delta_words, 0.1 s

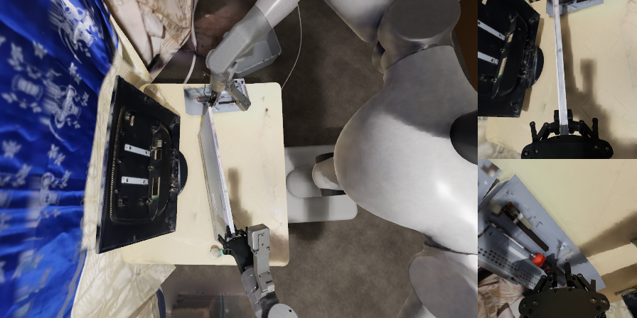R -106 767 412, -20 98 5, -45 -4 -89, 13. L -22 596 -97, -39 69 61, 92 34 19, 12. Camera 839, 0 98 20, 100 0 0

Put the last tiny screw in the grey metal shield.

R right 14 up 10 near 28 tipnear 1 ccw 1 close 1 L right 0 tipaway 0 close 12
